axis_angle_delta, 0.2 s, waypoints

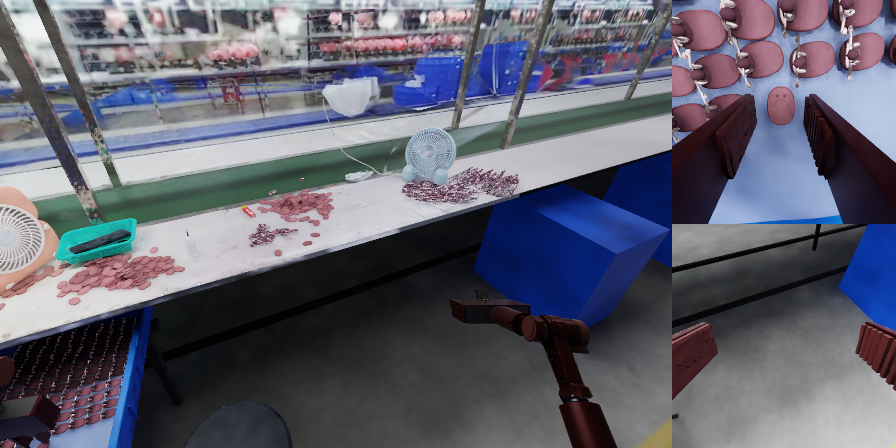R 698 -386 -28, 79 1 -62, 1 -100 0, 92. L 400 721 -177, 8 3 -100, 20 -98 -1, 31. Base. Camera 54 0 680, 83 0 -56, 0 -100 0

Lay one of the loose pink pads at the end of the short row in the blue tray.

right position: 0.0 0.0 0.0; rotation: -0.05 -0.74 -0.67 0.1
left position: -0.5 -0.3 4.0; rotation: -0.70 0.02 0.71 1.0; gripper: 3.1
base: 0.0 0.0 0.0
